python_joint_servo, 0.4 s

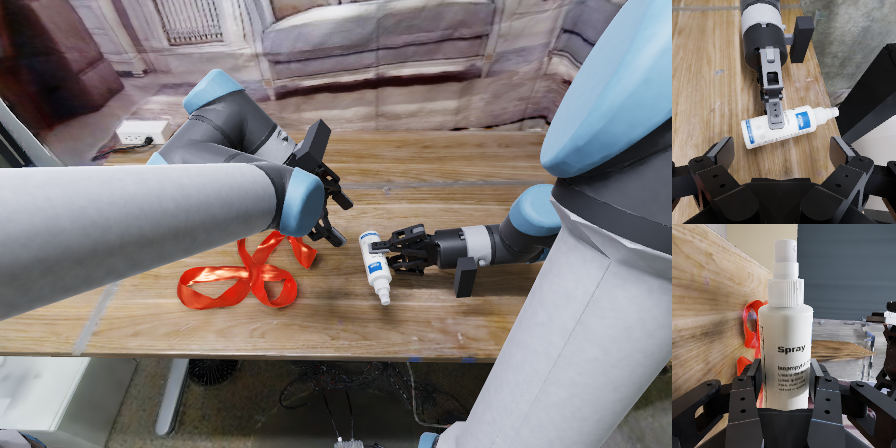R joints -205 -67 121 -73 -26 -254, 445 -61 111, 0 99 -14, -1 14 99, 39. L joints -206 -83 117 -136 -130 68, 449 5 201, -15 -64 -75, -99 15 7, 85. Camera 37 10 654, 67 1 -74, 1 -100 -1
right.servo_j([-3.571, -1.166, 2.114, -1.281, -0.453, -4.424])
right.gripper.move(0.039)
left.servo_j([-3.588, -1.446, 2.048, -2.366, -2.267, 1.178])
left.gripper.move(0.085)

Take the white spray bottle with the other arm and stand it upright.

right.gripper.move(0.000)
left.servo_j([-3.591, -1.391, 2.046, -2.436, -2.328, 1.267])
